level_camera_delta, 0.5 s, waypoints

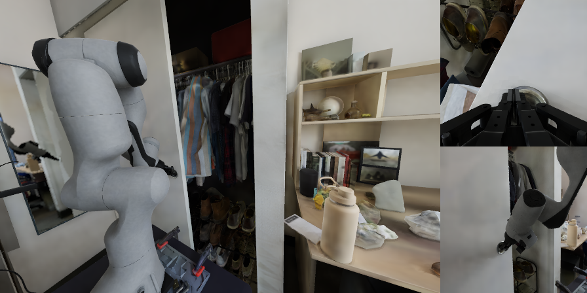R -326 308 805, 48 69 54, -87 31 38, 1. Camera 494, -1 17 99, 100 7 0

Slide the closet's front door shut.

R675491432491503486499
